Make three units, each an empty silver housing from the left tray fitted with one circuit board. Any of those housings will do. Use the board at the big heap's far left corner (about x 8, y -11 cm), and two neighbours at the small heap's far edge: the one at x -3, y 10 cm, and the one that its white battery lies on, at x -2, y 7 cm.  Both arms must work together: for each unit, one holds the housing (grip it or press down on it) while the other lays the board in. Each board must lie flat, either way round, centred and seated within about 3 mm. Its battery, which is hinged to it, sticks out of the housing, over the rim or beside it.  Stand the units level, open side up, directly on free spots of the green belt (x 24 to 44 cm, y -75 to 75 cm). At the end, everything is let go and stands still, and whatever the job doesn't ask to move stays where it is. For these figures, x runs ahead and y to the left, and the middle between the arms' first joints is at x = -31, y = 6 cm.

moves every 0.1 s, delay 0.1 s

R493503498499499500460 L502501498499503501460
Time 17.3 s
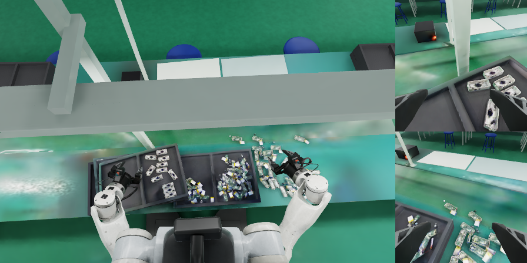C569 R589772322463557574590502544083e573763213 L418777310519560578597499477083e433761190

R485505496498497499460 L504502497499506501460
R468511492496494498460e504493481 L508504493498511502463
R456515488495491498474e506491476 L510506490497515503482
R443521483492488497486 L513508487496520504492
R437522482492487497500 L515510485495524504500
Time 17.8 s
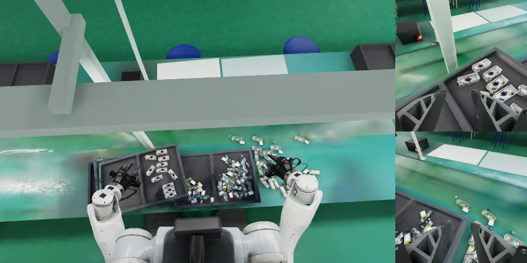C569 R573778317457563565585502553024e573762207 L423778307534564569589502455033e423757190

R432522482492487497500 L516510483494525504500
R432523481492487497500 L517511483494526505500
R432522481492486497500e507495495 L517511483495526505500
R433522481492487497500e508497501 L517510484495526504500
R433522481492486497500 L515513486495522504500e465477515
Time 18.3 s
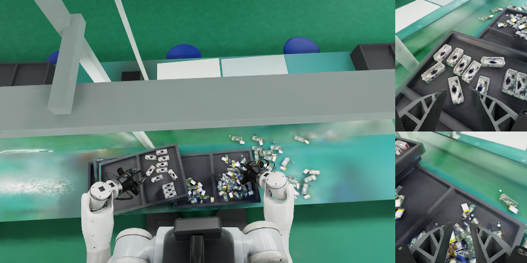C569 R544788309450573547573505568024e573760204 L431783299553572544562503421032e407750192

R431521481492486498500 L513516488496519504500e467476515
R434520483493487497500 L509519489497514503500
R436521483494488498500 L506519493498510501500
R442523485495491499500e476512512 L502515497499505501500
R446524486496494499500e467513505 L500512500e490490504
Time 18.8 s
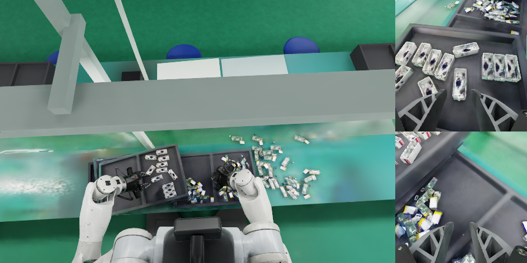C569 R513800300447580527558511581024e572763210 L437791294560576525538500408032e395742198

R454522488498497500500 L500507501e490489503
R463521490 L499504498
R476516492
R483511493e477502493
R493506497e482501495
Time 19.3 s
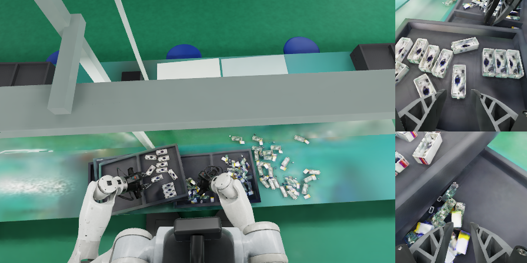C569 R495809295447581524555512583024e560766209 L437793294559577524538500407032e393740199

R497502498 Le496496502
Le496496502
hold
hold
hold
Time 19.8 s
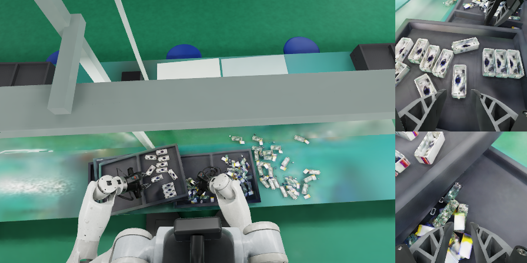C569 R493810294446581523555513583024e555766208 L437793294559577525538501407032e392739199

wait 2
R498505500 L502504501
R497509500 L504507501
R496514499499499500500 L505511502500501500500
R494518498e480500496 L505514503
R495517499e477500494 L503514502
R496514497 L501512501
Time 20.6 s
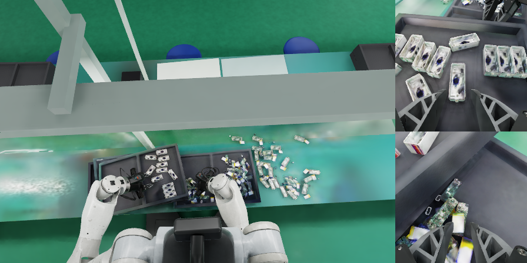C569 R492816295446581522554512583024e552767207 L439798294559577524537500407032e393740200

R500510498 L500508501
R500506499 L500505501
R500503499e492499498 L500502502
Re492499498
hold
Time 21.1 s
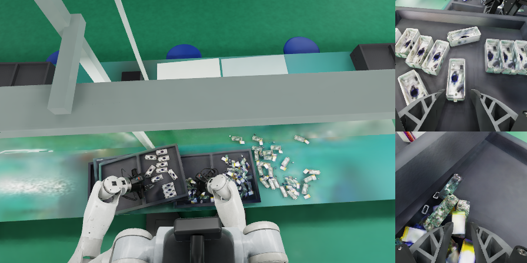C569 R491819294446581522554513583024e547766206 L439801294560577524537500407032e393741200

hold
hold
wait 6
R500500500499500500482 L500500500500500500476
R500500500499500500482 L500500500500500500476
R500499501500500500490 L500500500500500500486
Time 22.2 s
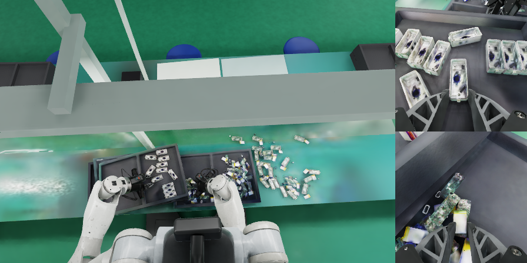C569 R491819294446582521554514583017e547766205 L439801295559577524537500407022e393741201

R500499501500500500490 L500500500500500500486
R500499501500500500490 L500500500500500500486
L500499500
R500498500 L500499500
R501494501 L500495499
R503490502e493499499 L500491499
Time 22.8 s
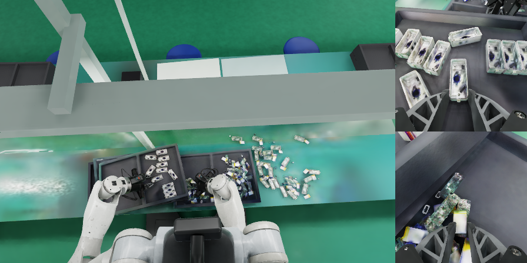C569 R491819294446582521554514583017e547766206 L439801295559577524537501407022e393741201

R508485505e496500501 L503486499
R512481508501500500490 L505482500
R520479514504494498490 L514482503500504499490
R524477517507489498490 L522484506500508500490
R526476522511484496490 L534488511500513500490
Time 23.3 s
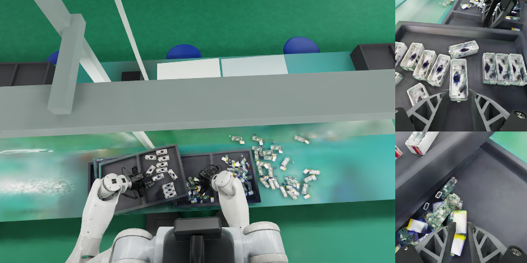C569 R498810298446582520547510588017e553767212 L444794296561577521533500405022e392741207

R525476522512479495490 L542492514500517500490
R525476524514475495490e550495539 L547497518500520500490
R526477525515474495490e553489540 L550498522500522500490
R526479524514474493490 L551500523500522500490e519510568
R524478523514474494490 L550501523500520500490e523504565
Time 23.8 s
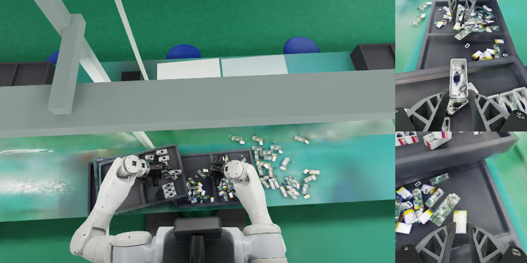C569 R511799309445582515504485599017e573764228 L468792305564577498497500400022e396747232

R522478523514475494490e536480534 L548506522500515501490
R521479523513476494490e537475534 L549509521500511501490
R512485520511480495490 L542511517500506500490
R504489517508485497490 L535511515e519497527
R496495510504491498490e513486518 L523510510e509493520
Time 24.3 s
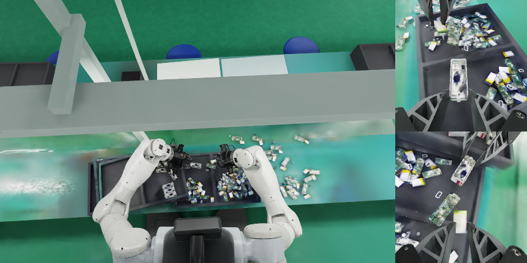C569 R518790319446584511465466587017e586756243 L491796315563577488480501402022e409750254

R494497507503496499490e515485515 L515506507
R496501502 L507503503
R498501500 L502501501
hold
hold
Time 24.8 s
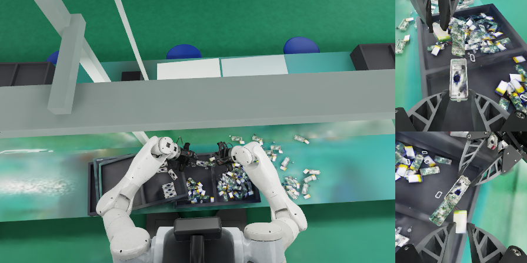C569 R516789321447584511461464585017e589752247 L495798317563577487480500402022e412748258

hold
R496500500
R493500501500499499490
R487500504502498499490e504492513
R482500505503497499490e505490516
R483501504503497498490
R482500504503498499490
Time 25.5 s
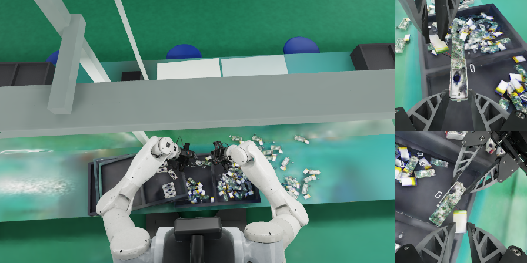C569 R510789322448584512458462582017e589750252 L495798317563577487480500402022e411748258

R486501503504499500490
R489502502504499500490e505494504
R493502500503499500490e509492503
R497501499503499500490
R498500499
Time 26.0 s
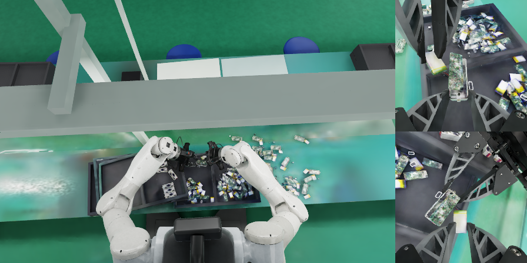C569 R505790324447583517457457580017e589749254 L495798317563577487480500402022e411748258

R499501498
hold
hold
R499502500
R499503500
R499505499
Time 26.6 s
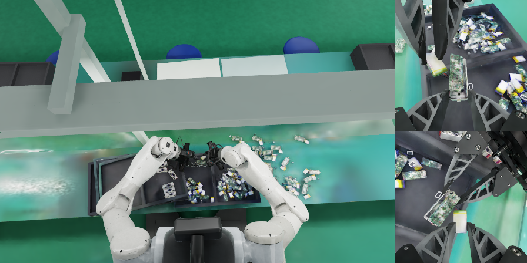C569 R505790323447583517457456579017e590749253 L495798317563577487480500402022e411748258

R499507499
R499507498
R499506498499500501490e504497499
R499505498500500502490e506497497
R501504498502500502490
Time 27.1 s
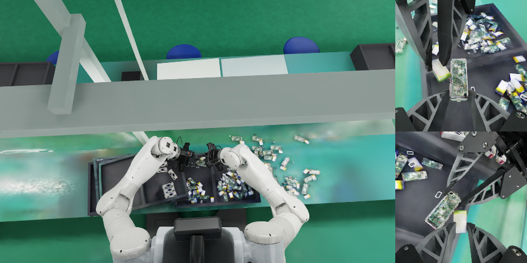C569 R504793323446582518458455579017e590749252 L495798317563577487480500402022e411748258

R501503497504501501490
R501502497505502501490
R501501497507501500490
R501501496509501499490
R501500495511501498490
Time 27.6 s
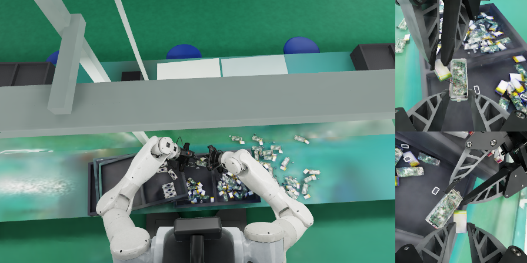C569 R505793323445579529460446574017e594748247 L495798317563577487480500402022e411748258

R501500494511501498490
R500500493511501498490
R500500493512501497490
R500500493513501497490
R500500493513501497490
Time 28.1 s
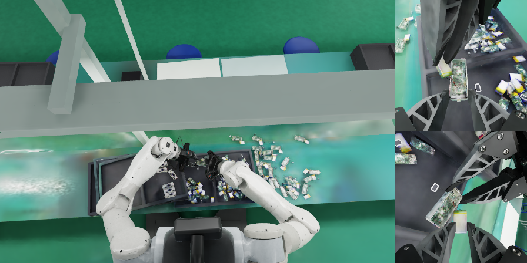C569 R505792322449573546459432561017e597747240 L495798317563577487480500402022e411748258

R500501493513501497490
R500501493513500497490
R499501493513500497490
R499502494512501497490
R498502494512501498490
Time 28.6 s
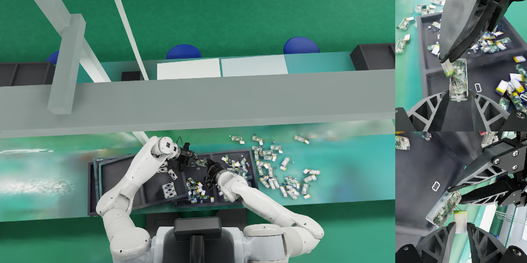C569 R505791320453559566456420540017e599746233 L495798317563577488480500402022e411748258

R498502494512501498490
R498502494511501497490
R498502495511501497490
R498502496509500498490e495506489
R498503496507500499490e495505490
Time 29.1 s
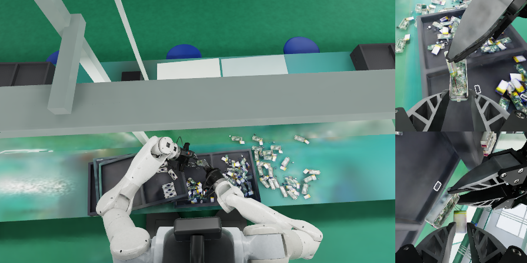C569 R504790318456546577454415524017e599747230 L495798317563577488480500402022e411748258

R500503498503501500490
R500503499
R500502499
R500502499
R500503499
R500502499
R500502499
R501502499
R501502499
hold
R500501500500500500514
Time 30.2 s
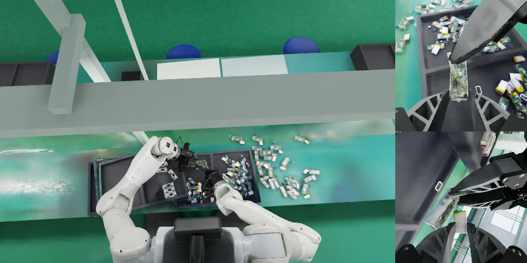C569 R504790318456542579454414520017e598748227 L495798317563577487480500402022e411748258

R500501500500500500510
R500501500500500500506
R500498501
R500498501
hold
R501498500
R501498499
R505495494
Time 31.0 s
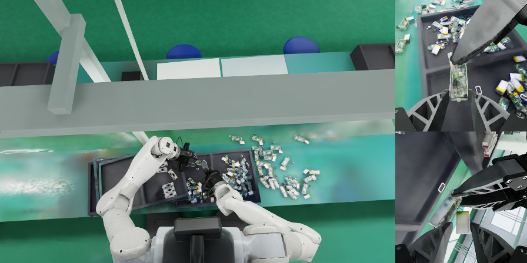C569 R504791317456543579454414521026e598748227 L495798317563577487480500402022e411748259

R508492491 Le495492505
R510491487497502503500 L501500501500499500490e494491505
R511491486495504505500 L499502503500498501490
R509494486492507510500 L505502508499492500490
R507498487488509514500 L507503514500487500490
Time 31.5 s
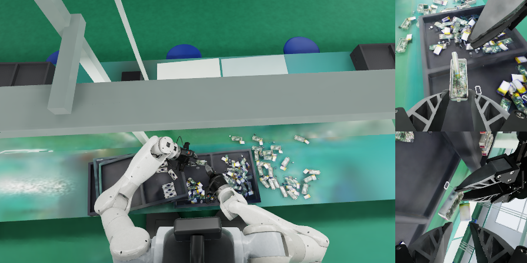C569 R509788311458546578462413530026e602743223 L496798319563577491486500401022e411748259

R503503489485512517500 L511505521500481500490
R500505492484513519500 L514505526500476500490
R497507492483514520500 L516505528500473500490
R499507493483515519500 L516505529500472500490
R498507492483514519500 L517506530500473500490
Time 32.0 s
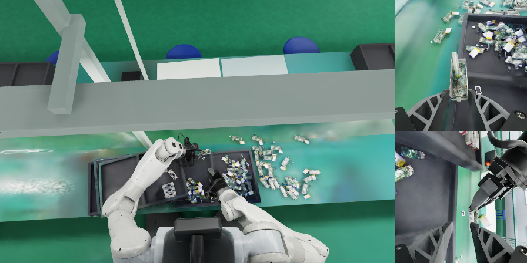C569 R509792306459555572496419559026e600745216 L501799332562577516524501403022e418753256

R498508493484514520500 L516506530500473500490
R499508493484515520500 L515507530500472500490
R500509492483515519500 L515508529500472500490
R500510493482514519500 L515511528500474501490
R500510493482514519500 L514514527499476501490
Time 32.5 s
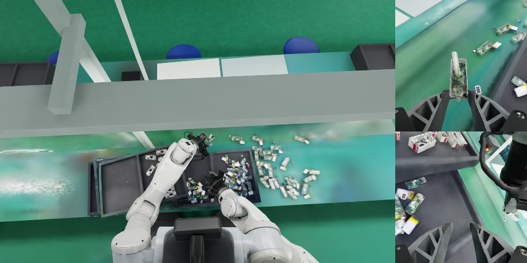C569 R507797301454563563542453578026e590750204 L509802351544576548572502431022e442762253

R501510493483515519500e472508475 L510523525499482500490
R500510492483515519500e469508475 L507530523499488501490
R500511492482515519500 L501539522500494502490
R501511493482515519500 L502540521500498501490
R498513494484513517500 L497540517
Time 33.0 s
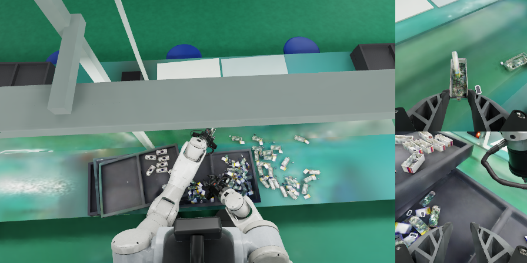C569 R506801297446565554570498571026e577753194 L512817363534576555585501447022e460760255

R495516494485512515500 L498534513
R491517495489509511500 L497525509
R488517496493506507500 L497519506
R488515498497503504500 L498512505
R489511499 L497508504
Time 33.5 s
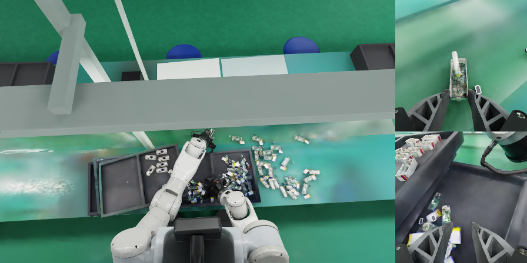C569 R501809294442564551577523559026e567755190 L513830366534577554585500447022e463756261

R495506500 L497504504
R498502501 L496503504
L496502503
L495502502
L495502501
